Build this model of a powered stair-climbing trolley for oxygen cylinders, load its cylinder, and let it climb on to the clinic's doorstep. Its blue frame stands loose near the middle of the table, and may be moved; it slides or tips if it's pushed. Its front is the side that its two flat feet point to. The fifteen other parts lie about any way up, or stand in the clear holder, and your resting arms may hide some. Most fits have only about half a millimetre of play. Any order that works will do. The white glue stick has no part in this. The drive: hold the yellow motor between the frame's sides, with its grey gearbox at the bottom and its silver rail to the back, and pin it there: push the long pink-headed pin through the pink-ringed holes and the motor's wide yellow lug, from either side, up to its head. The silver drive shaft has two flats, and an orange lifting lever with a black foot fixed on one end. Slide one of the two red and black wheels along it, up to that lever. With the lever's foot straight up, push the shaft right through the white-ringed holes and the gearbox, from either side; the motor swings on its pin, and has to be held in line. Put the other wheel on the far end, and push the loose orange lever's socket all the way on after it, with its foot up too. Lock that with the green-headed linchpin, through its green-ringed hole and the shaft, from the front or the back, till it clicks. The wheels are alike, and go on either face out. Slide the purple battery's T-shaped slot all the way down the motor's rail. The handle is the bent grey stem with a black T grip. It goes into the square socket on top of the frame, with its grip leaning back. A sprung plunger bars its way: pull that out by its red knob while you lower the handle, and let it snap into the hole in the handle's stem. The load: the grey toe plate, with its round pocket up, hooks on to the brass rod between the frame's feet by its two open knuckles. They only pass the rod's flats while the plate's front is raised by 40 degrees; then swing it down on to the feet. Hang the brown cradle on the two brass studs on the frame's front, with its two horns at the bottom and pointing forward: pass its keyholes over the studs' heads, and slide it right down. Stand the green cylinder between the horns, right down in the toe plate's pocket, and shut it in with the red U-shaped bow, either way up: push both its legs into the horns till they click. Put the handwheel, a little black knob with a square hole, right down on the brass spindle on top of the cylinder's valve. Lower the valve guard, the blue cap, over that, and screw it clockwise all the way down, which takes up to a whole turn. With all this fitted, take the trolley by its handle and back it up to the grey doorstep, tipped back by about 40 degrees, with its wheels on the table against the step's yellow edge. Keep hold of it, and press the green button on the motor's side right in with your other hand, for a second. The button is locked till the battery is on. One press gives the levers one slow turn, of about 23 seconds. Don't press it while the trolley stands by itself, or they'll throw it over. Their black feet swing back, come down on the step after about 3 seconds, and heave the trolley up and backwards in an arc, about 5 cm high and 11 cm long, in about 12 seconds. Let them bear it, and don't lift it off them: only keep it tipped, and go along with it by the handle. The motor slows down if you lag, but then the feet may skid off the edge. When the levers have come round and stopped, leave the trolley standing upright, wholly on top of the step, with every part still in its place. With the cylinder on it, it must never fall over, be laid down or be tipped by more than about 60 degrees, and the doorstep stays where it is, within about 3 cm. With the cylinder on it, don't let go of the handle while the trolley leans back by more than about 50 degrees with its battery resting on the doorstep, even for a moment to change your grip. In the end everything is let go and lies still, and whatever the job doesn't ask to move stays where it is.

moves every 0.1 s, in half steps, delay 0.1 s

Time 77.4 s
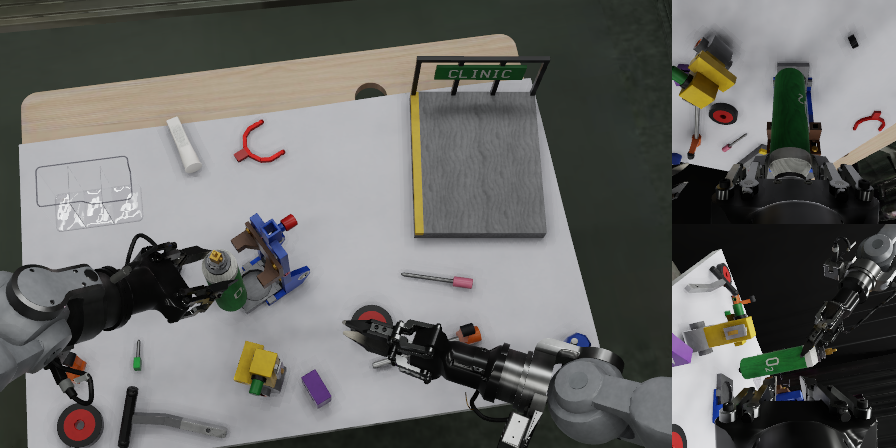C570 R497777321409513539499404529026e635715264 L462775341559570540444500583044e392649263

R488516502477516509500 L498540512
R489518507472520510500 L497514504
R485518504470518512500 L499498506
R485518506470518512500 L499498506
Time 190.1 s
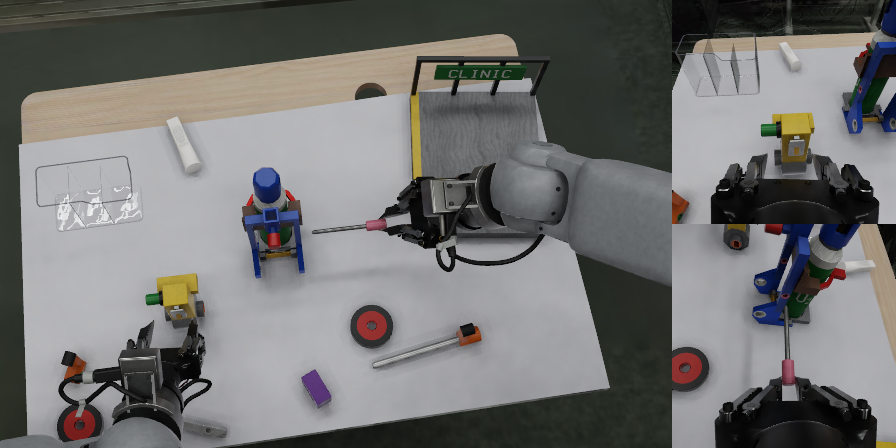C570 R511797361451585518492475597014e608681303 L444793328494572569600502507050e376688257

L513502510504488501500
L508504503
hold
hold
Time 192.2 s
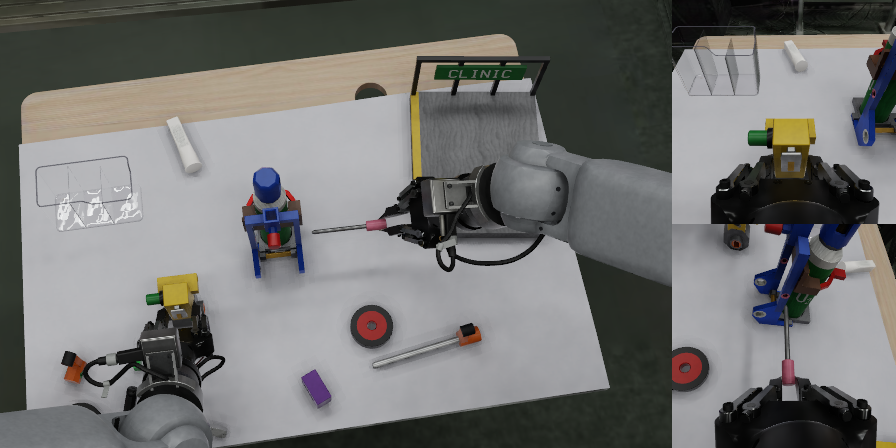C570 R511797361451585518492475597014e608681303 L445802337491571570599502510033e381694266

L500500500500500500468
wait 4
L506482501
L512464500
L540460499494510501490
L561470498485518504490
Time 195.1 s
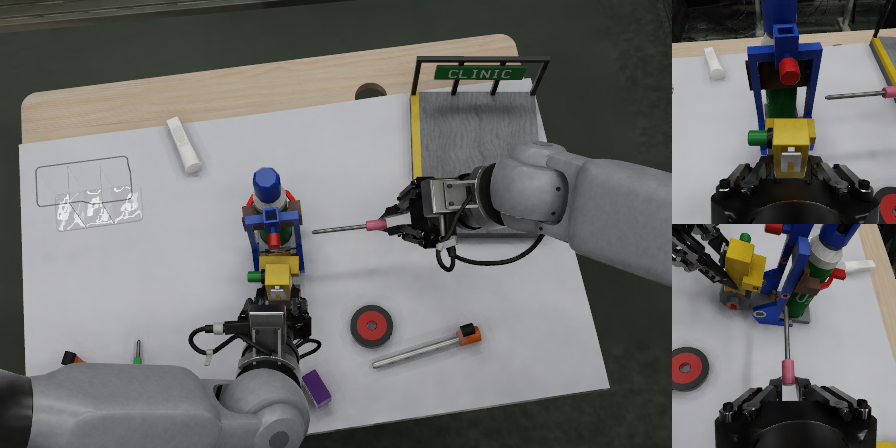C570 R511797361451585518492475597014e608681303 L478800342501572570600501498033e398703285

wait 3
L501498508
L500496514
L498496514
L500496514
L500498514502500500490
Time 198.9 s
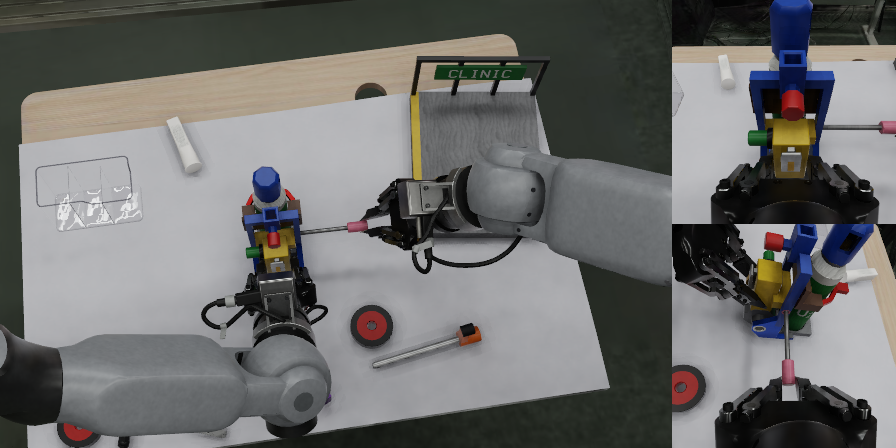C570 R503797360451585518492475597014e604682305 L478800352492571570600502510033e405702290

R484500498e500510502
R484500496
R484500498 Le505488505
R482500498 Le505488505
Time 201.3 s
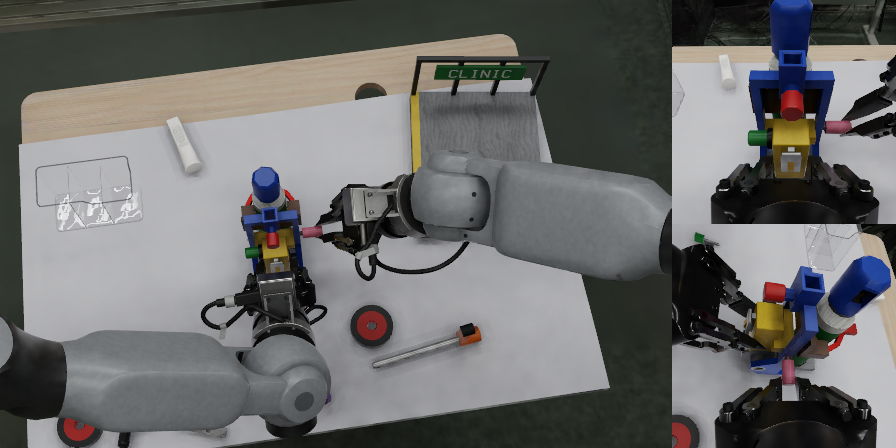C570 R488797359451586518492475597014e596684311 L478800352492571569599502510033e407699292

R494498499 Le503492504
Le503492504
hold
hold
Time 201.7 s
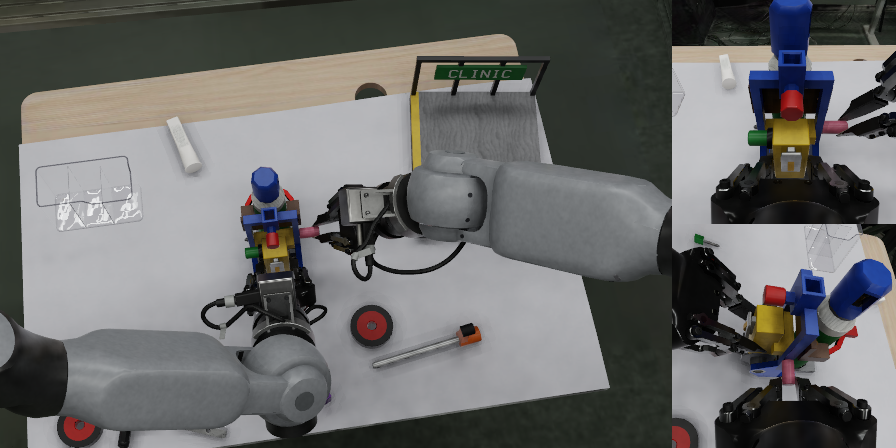C570 R488797359451586518492475597014e596686311 L477800352492571569599502510033e407698292

hold
R498500500502500502514 L500500500500502500514
R498500500502500502512 L500500500500502500512
R498498498500500502510 L500500500500500500510
L496502499
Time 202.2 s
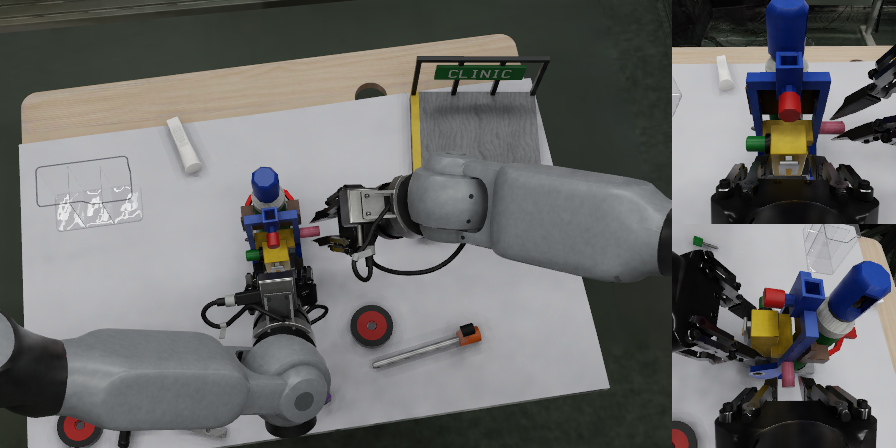C570 R487797359450585519492475596024e596686310 L478799352493571570600501509044e407697292

L496504499
L496504497
L494504497
R513482494 L497486479
R526460489 L497468459
R537450497489500505500 L515476448492512497500
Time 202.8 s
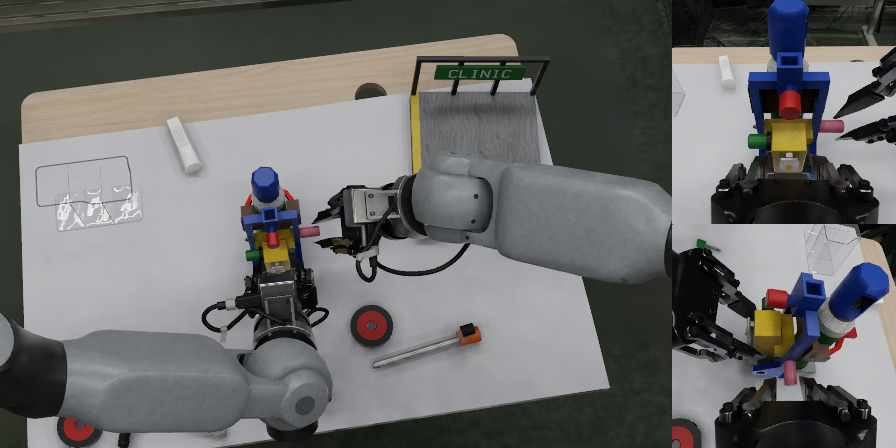C570 R490793358450585518493475597025e599684309 L478796348492571570600502510044e406696291

R540454499476500513500 L528496443485526492500
R545460514478502515500 L535512446485522494532
R542464518484504514500 L539518449486516496532
R537468511486504514500 L551520450486516496522e504520503
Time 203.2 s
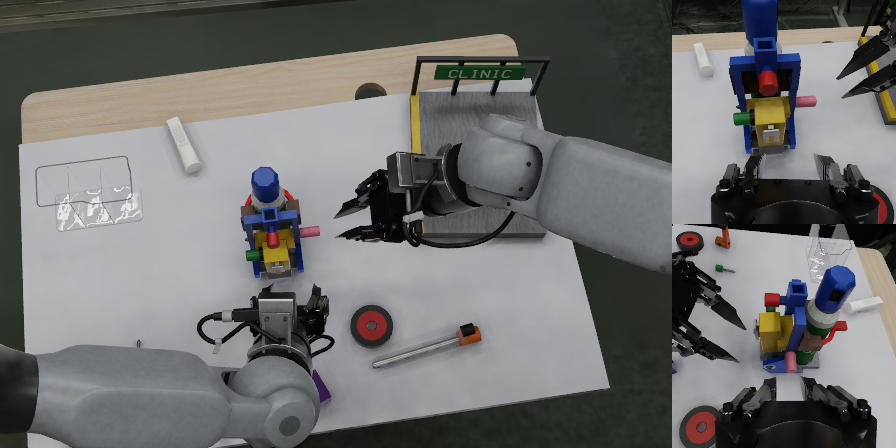C570 R497784356442581504494491599025e606683304 L486796338506577563600497494070e403694289

R537470509486504514500e533516476 L552522454486512500506e517528510
R539472511488504517500 L558524457486510502500
R535476509490504517500 L553524463490508501500
R527486508493504509500 L531518478494504501500
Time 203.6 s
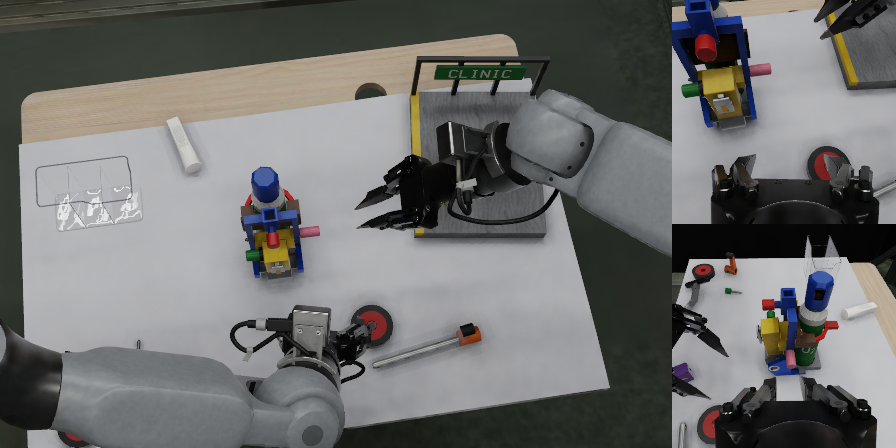C570 R504778357432574498496500600025e612685300 L498800330512582556599496485075e408698292

R511494506 L524516483493502505500
R501498504 L525514491493502507500
L527514492493502505500e528520514
L519512494496500503500e521520509
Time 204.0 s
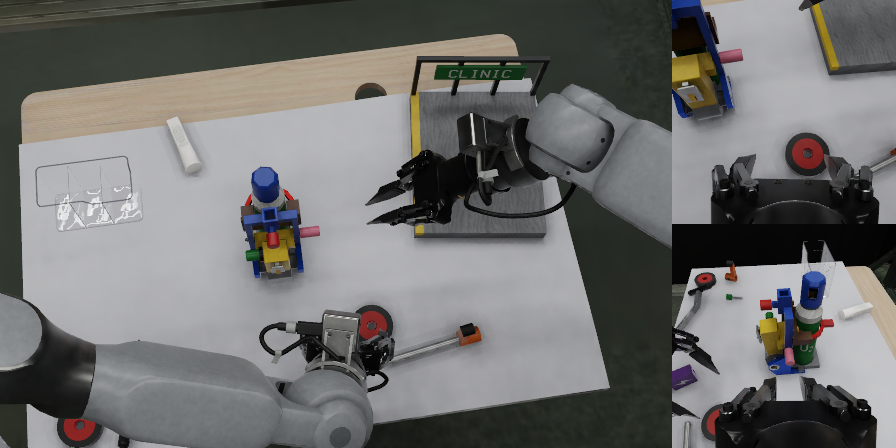C570 R506777358431573497497501600025e613685299 L504802327510585552599498483075e414700296

L515512492496500503500
L511510493
L509510495497500504500
L507510495
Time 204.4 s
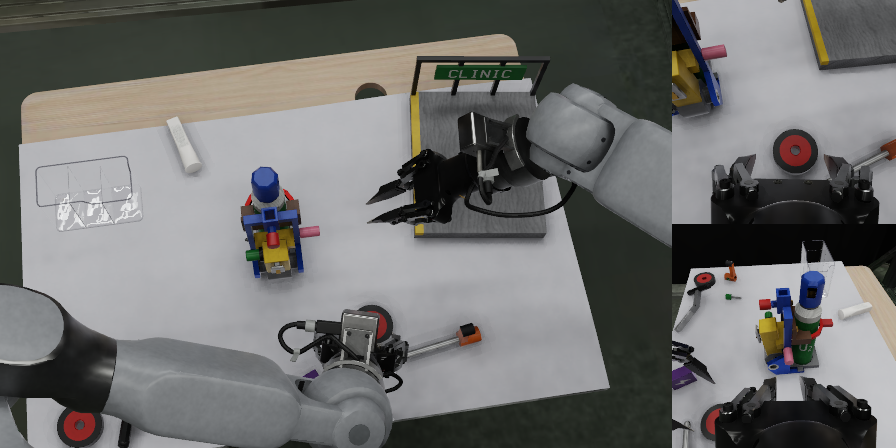C570 R506777358431573498497501600025e613685299 L508803326509586550598500483075e418702298

L509508495496500503500
L507510495496500503500
L502506498
L496506497
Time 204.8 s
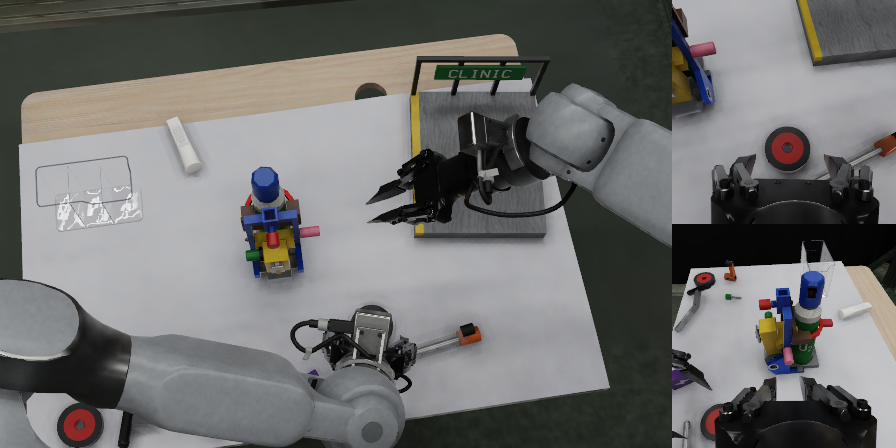C570 R506777358431573498497501600025e613685299 L510804325509587549598500482075e420703299

L494506497
L494506497
L494506497
L494506499
L494506499
L496504499
L496504499
L496504499
L496504499
L496504497
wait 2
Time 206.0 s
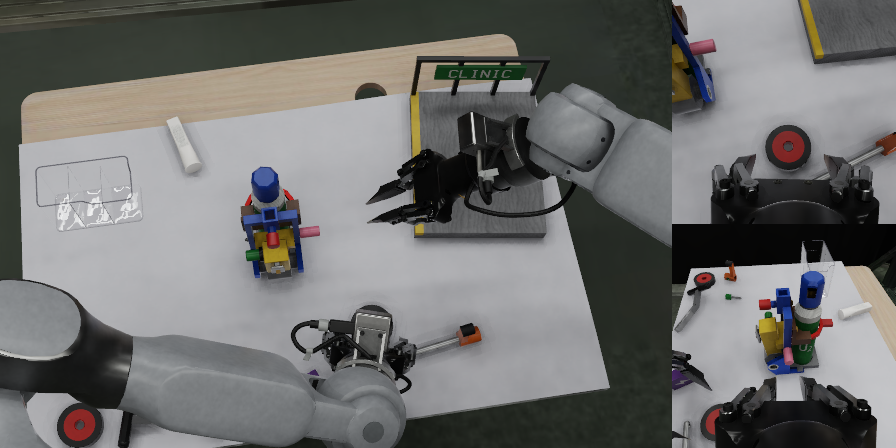C570 R506777358431573497497501600025e613685299 L509804325508587549598501482075e420703299

hold
L499514508
L500528514
L500522512
L501518510
L504518513
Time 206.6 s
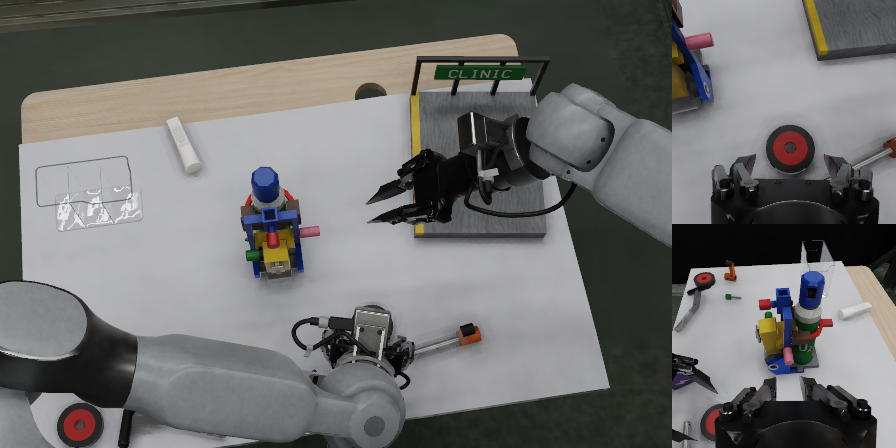C570 R506777358431573497497501600025e613685299 L510808327508587548598501482075e421706298

L500520512e499528494
L501514508e495528491
L499512506
L501510510
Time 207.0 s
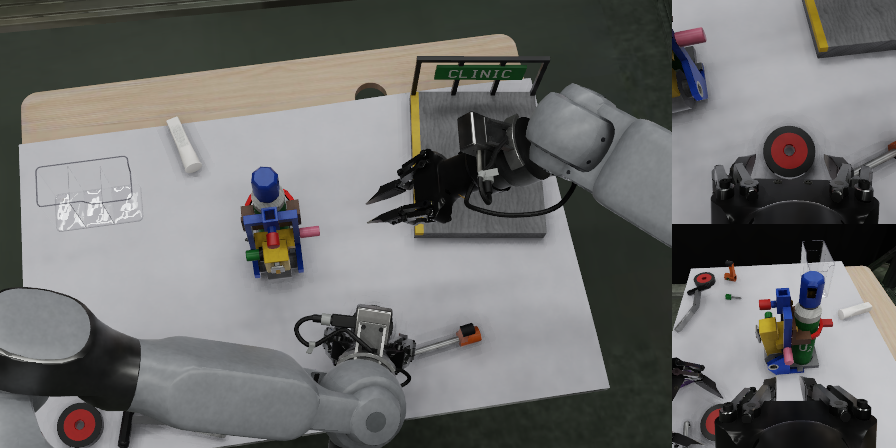C570 R506777358431573497497501600025e613685299 L510812329508587548598501482075e421709298

L500512512
L503512510
L501512506e499522494
L501506504500500500460e497518494
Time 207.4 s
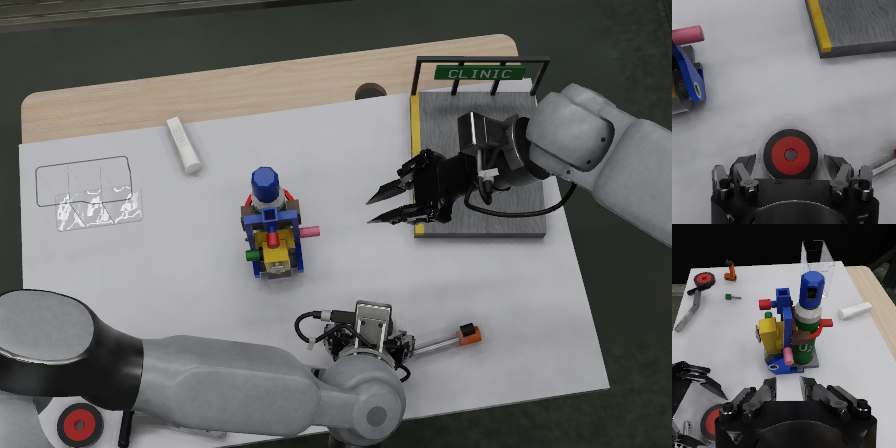C570 R506777358431573497497501600025e613685299 L510814330508587548598501482075e421711298

L500502502500498500460
L499498504500500500460
L500500502500500500460
L502498502500500500460
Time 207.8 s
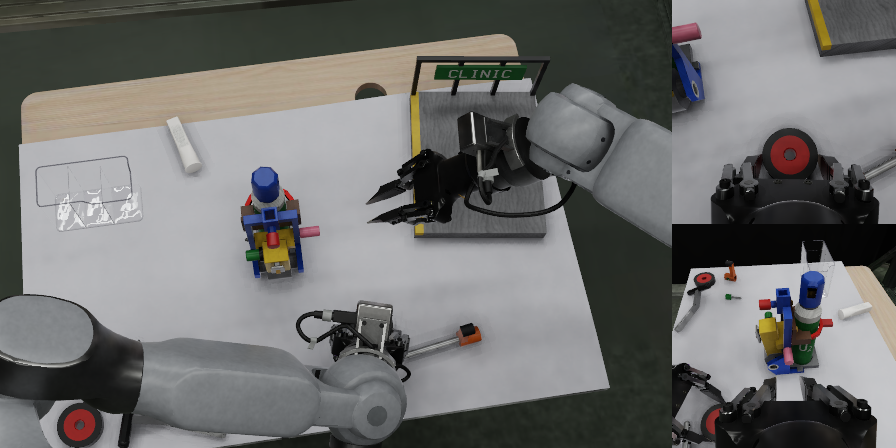C570 R506777358431573497497501600025e613685299 L510814330508587548598501482060e421712297

L500498502500500500460
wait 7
R520510488497496504500 L499480504501500494490
R539520479497492506500 L499464504502500486490
R561534478497490510512 L497460504503500478490
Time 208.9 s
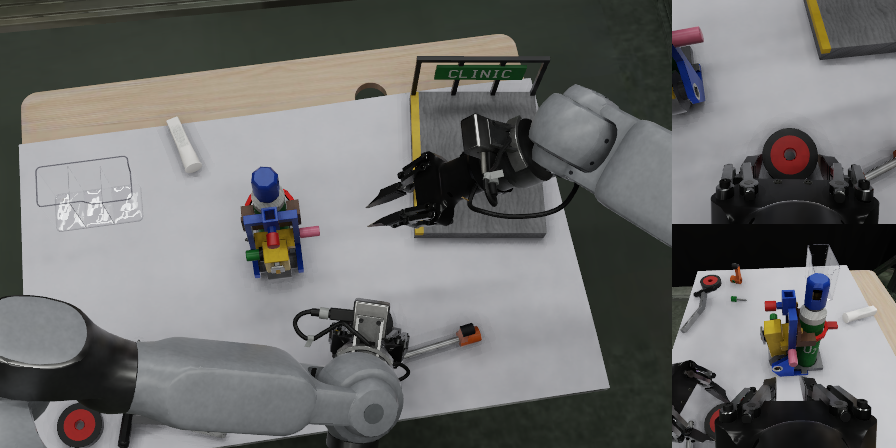C570 R509778356429571494494502600025e614687298 L510811331511587548598497482060e417711295

R564538474494486513513 L497466504503500474490
R561538478494486513509 L496474503503498478490e440508462
R559536480496490512500 L496476503503498478490e445510460
R559538478499494510500 L498478498501500476490
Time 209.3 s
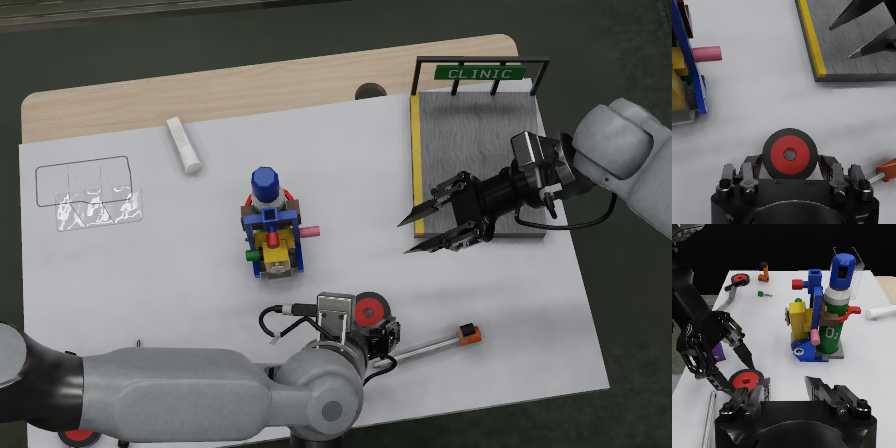C570 R520784350423562484482503598037e617693295 L509805332526582550596480483060e406710289

R562540474499494510500e521536477 L494478501503500478490
R541528481499498506500e515528482 L498486500502500486490
R540526485501500504500 L498486498500500484490
R546526476503496506500 L500478500501500478490
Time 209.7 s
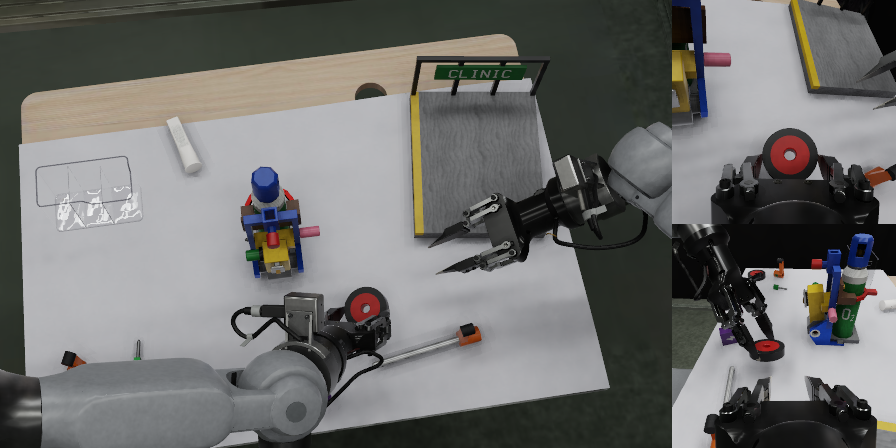C570 R528790345420558482479501598037e620698292 L509801333537577551593468482060e397710282

R561540468499498504500 L491476505503498478490
R541530479 L496486499502500486490
R537528477500500500500 L496486499502500486490e474512466
R542532469502498502500e517524476 L498480500503500480490e467514457
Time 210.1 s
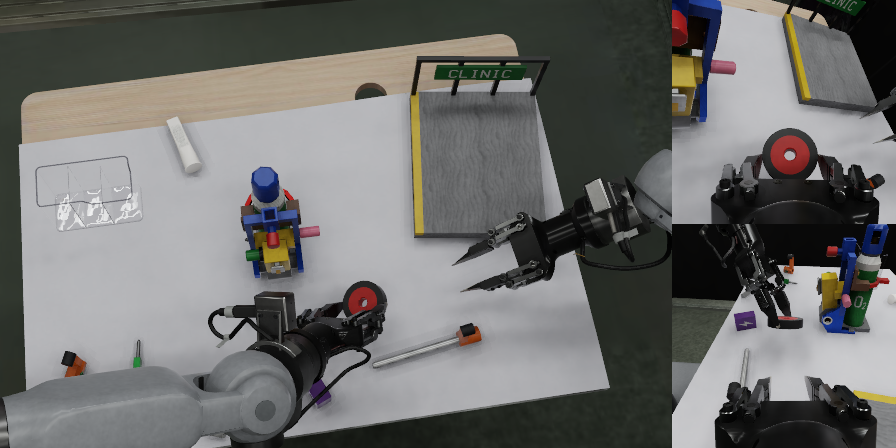C570 R537795340419555481477500597037e623701289 L508797334546571553588456481060e391710275

R557544463e520530470 L492478503501498476490
R537528479498500500500 L496488499500500486490
R526526473 L494488503502498486490
R523532461 L497480504503500478490
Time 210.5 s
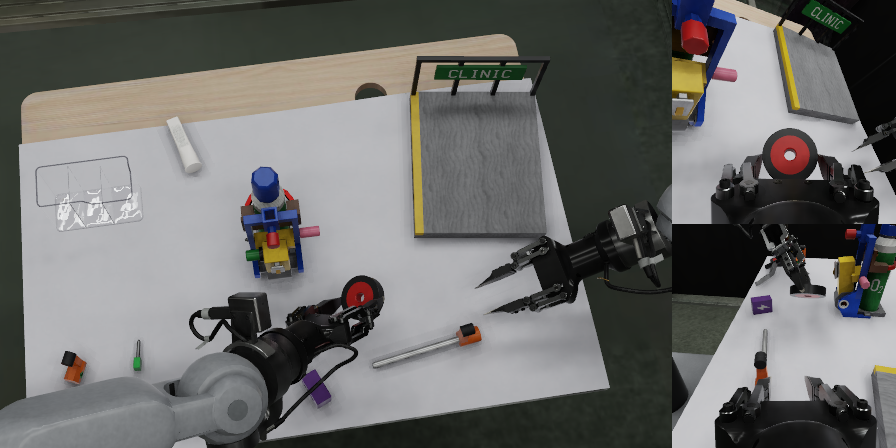C570 R545802334419555480476500597037e626704284 L507792335556563554581445481060e385711268

R529542447 L489482505501498478490
R521528462e514520474 L489490505500498488490
R506510485e509520479 L491484505503498480490
L493472507504500468490
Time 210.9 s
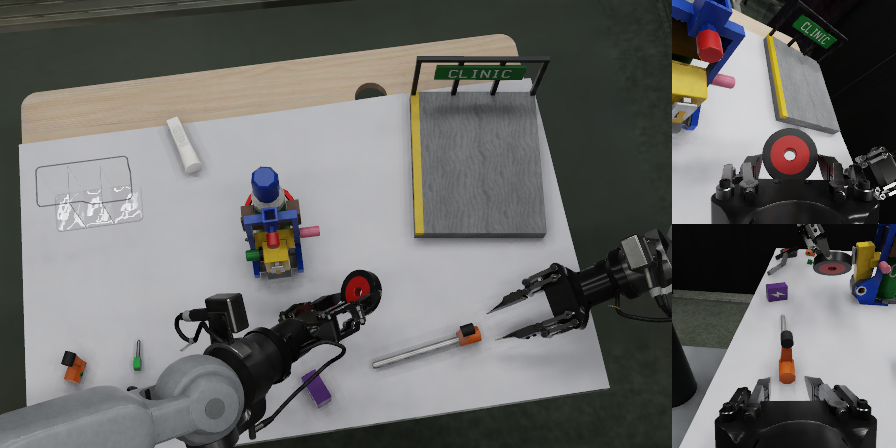C570 R549808327419556480476501597037e628706281 L507787336565553555572433479060e382712262

L485490506500498482490
L487492506500498484490
L496480503501500478490e490518470
L487490506501498480490e492518471
